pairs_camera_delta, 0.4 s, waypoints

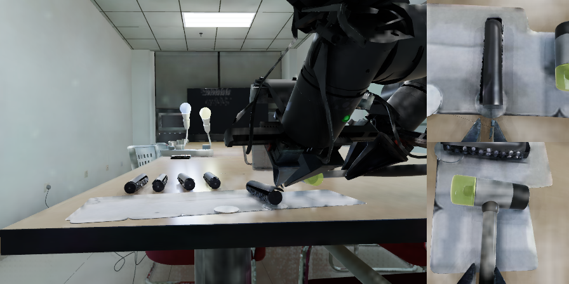R 218 43 434, -66 75 6, -10 -18 98, 11. L 87 48 341, -12 70 71, 98 -3 20, 6. Camera 97, -1 -100 -2

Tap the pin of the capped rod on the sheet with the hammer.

R: position x=-3 y=+13 z=+0 rotation rx=+0.2 ry=-0.1 rz=+1.7 grip=-11 | L: position x=+0 y=+0 z=+0 rotation rx=+0.1 ry=+0.3 rz=+0.8 grip=-1
